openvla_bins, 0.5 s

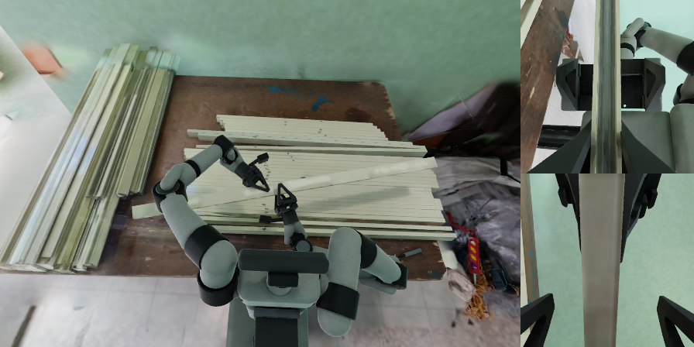R 71 60 1039, -32 -90 29, 6 -32 -94, 79. L 23 60 1039, 76 63 -15, 6 -30 -95, 18. Camera 1185, 0 -53 -85

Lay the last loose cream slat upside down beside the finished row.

128 128 128 128 128 128 110 127 128 129 129 127 128 0
